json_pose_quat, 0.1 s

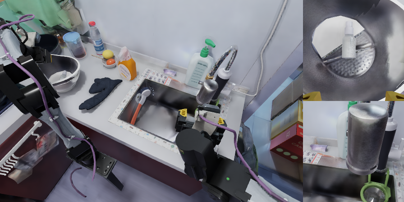R 222 -43 273, 97 16 -19, 17 -99 1, 84. L 234 672 234, 49 28 -83, 51 -86 1, 45. Camera -82 -16 717, 53 25 -81, 42 -91 0
{"right": {"position": [0.222, -0.043, 0.273], "rotation": [0.049, -0.769, -0.069, -0.633], "gripper": 0.084}, "left": {"position": [0.234, 0.672, 0.234], "rotation": [0.071, -0.921, -0.253, -0.287], "gripper": 0.045}}

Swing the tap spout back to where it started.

{"right": {"position": [0.221, -0.056, 0.273], "rotation": [0.035, -0.768, -0.059, -0.637]}, "left": {"rotation": [0.071, -0.921, -0.252, -0.287], "gripper": 0.046}}
